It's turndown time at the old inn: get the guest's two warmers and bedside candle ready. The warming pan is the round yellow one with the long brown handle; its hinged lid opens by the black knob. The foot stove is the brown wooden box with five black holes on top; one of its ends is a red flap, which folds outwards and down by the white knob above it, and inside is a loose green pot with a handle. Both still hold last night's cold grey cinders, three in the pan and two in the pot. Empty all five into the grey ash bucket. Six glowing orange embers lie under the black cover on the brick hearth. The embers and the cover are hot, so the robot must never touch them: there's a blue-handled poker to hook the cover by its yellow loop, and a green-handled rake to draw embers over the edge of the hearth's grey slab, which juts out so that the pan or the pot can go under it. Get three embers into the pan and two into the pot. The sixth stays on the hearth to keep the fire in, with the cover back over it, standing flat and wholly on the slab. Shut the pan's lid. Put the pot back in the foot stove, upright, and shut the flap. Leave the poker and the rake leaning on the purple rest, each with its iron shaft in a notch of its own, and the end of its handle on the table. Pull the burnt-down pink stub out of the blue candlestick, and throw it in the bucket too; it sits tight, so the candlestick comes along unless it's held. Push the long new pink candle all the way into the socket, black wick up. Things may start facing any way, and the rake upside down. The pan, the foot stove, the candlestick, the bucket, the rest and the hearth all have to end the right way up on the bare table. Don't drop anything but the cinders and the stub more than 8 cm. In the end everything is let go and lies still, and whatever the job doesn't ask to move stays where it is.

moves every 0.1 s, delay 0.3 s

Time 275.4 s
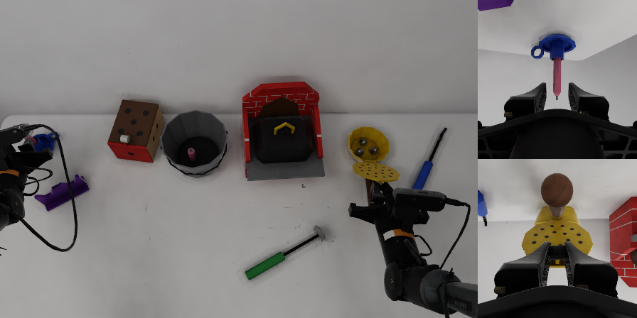C563 R573671322509544589401498511016 L379667344468550581407499464032

R497500497500499500519
R498500498500499500511
hold
hold
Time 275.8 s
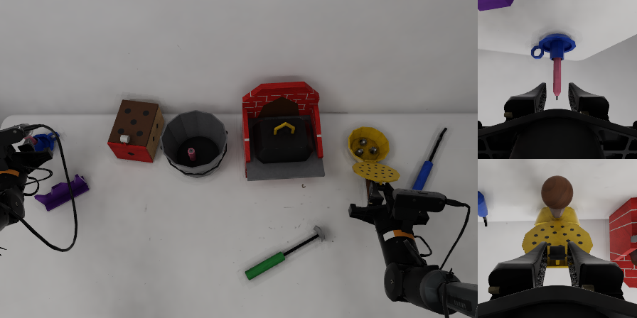C563 R573671322509544589401498511033 L379667344468550581407499464032

hold
hold
hold
hold
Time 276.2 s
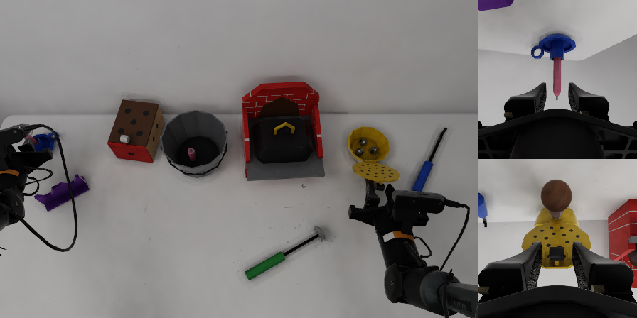C563 R573672321508544589401498510034 L379667344468550581407499464032

hold
R500498497
R499496494
R498491485
R498486477
R500486470497502496500
R502488466494504492500
R503495469489505488500
R503502473485505486500
